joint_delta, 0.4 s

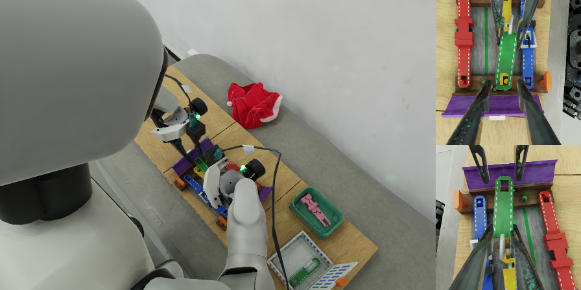R joints -29 -17 46 9 28 40 37, 258 25 101, 12 77 -63, 99 -15 0, 17. L joints -82 41 -118 2 -60 -26 8, 262 78 120, -1 -60 -80, -100 1 1, 27. Camera 22 -224 755, 40 38 -84, 69 -73 0

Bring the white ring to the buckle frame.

R487501510512506509493483 L500500500500500500500501
